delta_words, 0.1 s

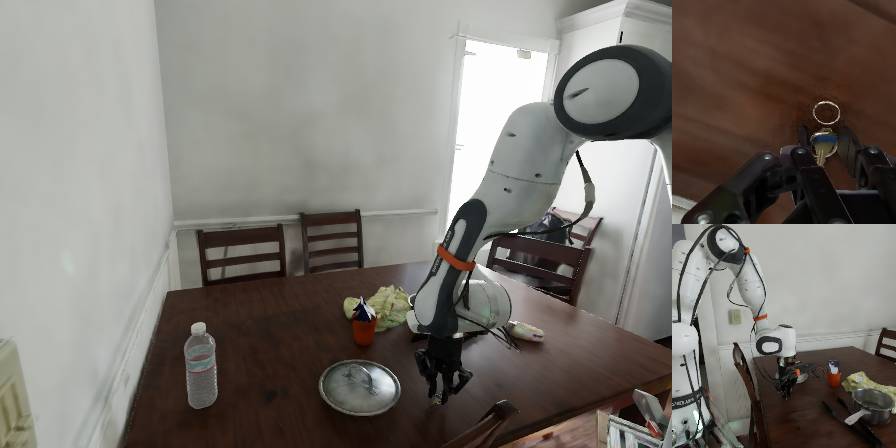R 259 557 659, -1 100 -2, 71 -1 -71, 24. Camera 582, 1 23 97, 100 -3 0

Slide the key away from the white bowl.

R right 16 up 7 away 21 tipaway 1 close 23
